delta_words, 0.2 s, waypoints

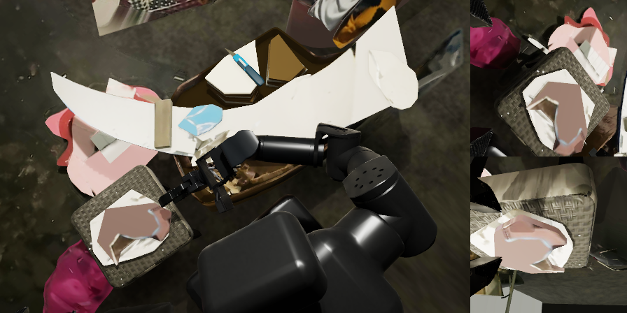R -216 1085 91, -73 54 -42, -47 -84 -27, 30. L -465 939 -190, 3 87 50, 100 1 -7, 82. Camera 1142, 0 98 22, 100 0 0

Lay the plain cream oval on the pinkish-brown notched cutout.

R right 51 up 23 away 17 cw 4 tipleft 1 open 1 L right 0 tipaway 0
